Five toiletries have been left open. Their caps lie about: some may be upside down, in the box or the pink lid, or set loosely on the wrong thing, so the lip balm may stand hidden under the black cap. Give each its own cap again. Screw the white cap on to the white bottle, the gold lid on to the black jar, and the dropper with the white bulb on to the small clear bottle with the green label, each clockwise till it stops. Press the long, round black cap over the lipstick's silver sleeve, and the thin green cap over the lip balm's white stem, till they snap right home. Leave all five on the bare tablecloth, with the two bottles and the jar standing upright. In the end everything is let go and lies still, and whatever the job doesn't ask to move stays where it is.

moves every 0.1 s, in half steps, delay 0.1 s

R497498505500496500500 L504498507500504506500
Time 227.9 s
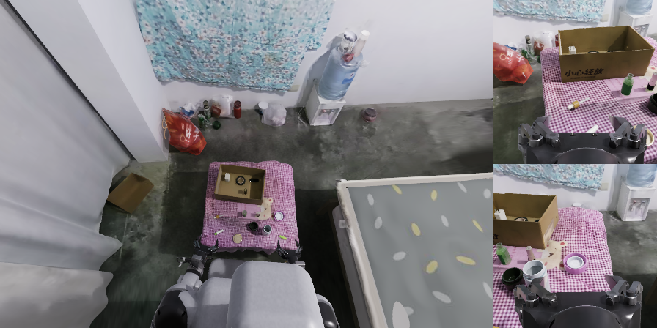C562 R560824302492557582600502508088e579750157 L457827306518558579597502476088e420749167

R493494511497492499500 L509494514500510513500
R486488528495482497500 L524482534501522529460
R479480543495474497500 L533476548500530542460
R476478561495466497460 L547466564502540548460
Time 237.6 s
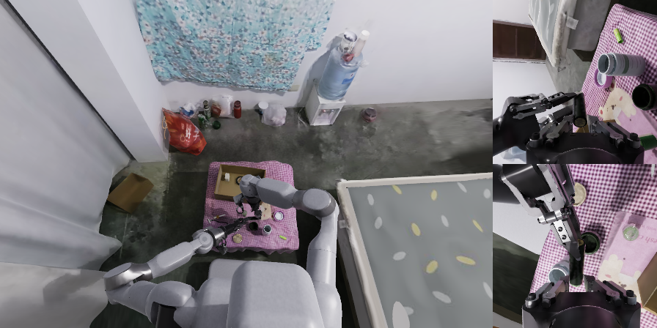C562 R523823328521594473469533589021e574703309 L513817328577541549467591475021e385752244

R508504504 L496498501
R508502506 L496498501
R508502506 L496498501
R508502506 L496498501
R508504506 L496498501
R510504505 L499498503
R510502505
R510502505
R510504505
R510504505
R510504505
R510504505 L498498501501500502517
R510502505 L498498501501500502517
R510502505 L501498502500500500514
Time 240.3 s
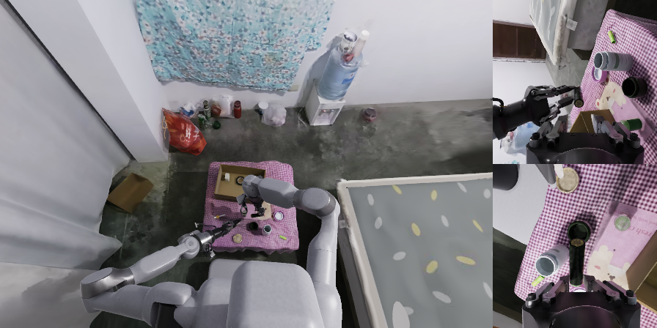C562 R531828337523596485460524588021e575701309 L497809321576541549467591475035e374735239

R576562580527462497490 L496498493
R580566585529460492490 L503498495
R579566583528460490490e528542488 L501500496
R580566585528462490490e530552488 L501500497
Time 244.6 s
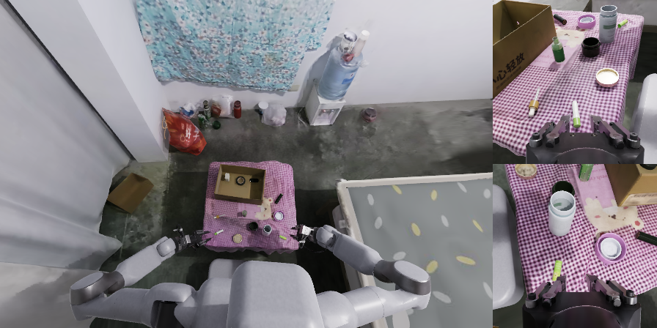C562 R568844310457588522533493594029e639713243 L456848310565569532540505409028e371729234

R515534463487516513500 L477518501489488498500
R508514485494508506500 L488508502496494499500
R504506492 L494504502
L497502503
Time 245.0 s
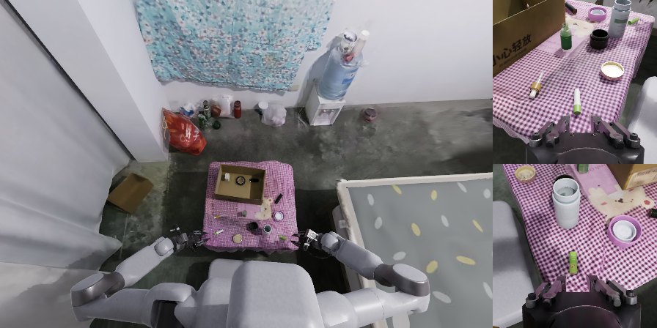C562 R570848306454587520540500592029e640714242 L454850309564570531544500410028e372730234

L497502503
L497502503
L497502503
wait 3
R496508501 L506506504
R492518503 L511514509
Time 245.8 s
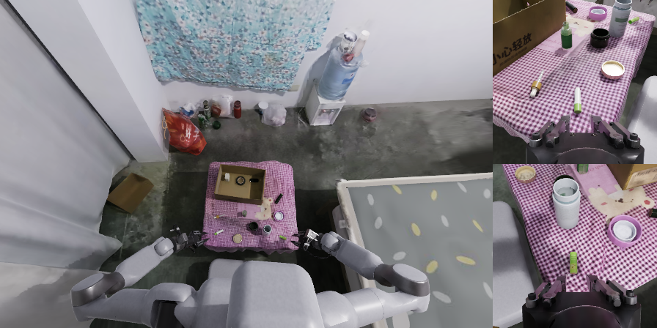C562 R570848306454587520540500592029e639716243 L454851310563570532545500410028e373732234

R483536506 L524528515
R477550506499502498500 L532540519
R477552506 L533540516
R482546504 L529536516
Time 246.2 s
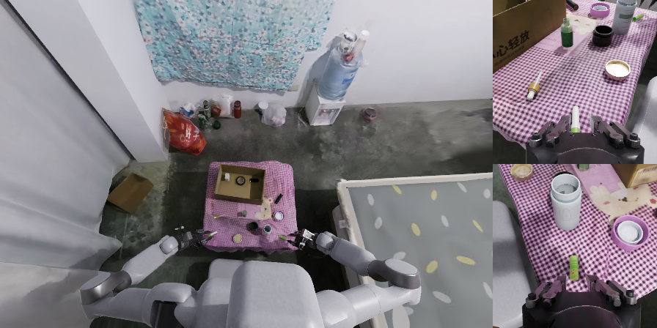C562 R565856308454587520541500591029e637720247 L460857313564570532545500410028e376739235

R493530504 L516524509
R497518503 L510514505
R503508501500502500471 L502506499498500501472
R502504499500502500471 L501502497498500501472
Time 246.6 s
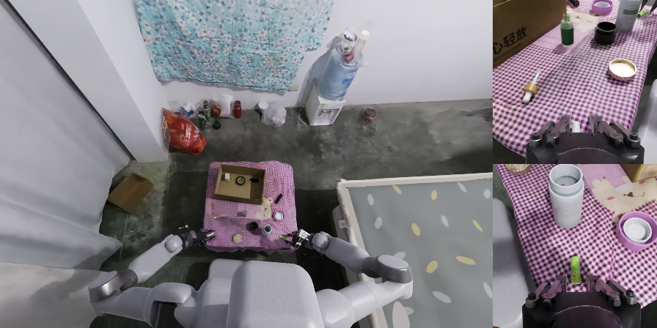C562 R563860308455587520541500591019e635724250 L462861315563570532545500411018e378744236

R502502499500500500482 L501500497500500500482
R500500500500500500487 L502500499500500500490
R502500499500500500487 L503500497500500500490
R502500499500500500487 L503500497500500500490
